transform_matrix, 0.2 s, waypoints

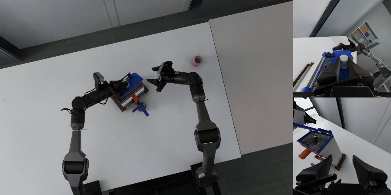R 533 -154 187, 39 75 -53, 80 -56 -21, 61. L 503 -18 281, 27 -94 -20, -62 -33 71, 22. Camera 237 -64 1499, 15 -3 -99, -22 -98 0
right matrix: 0.459 0.797 0.393 0.533 0.335 -0.564 0.755 -0.154 0.823 -0.215 -0.526 0.187; gripper: 0.061
left matrix: 0.738 -0.617 0.274 0.503 0.069 -0.334 -0.940 -0.018 0.672 0.712 -0.204 0.281; gripper: 0.022

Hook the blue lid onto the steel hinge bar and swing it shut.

right matrix: 0.459 0.797 0.392 0.533 0.336 -0.565 0.754 -0.154 0.822 -0.215 -0.527 0.187; gripper: 0.060
left matrix: 0.729 -0.633 0.261 0.505 0.064 -0.316 -0.946 -0.013 0.681 0.707 -0.190 0.283; gripper: 0.000
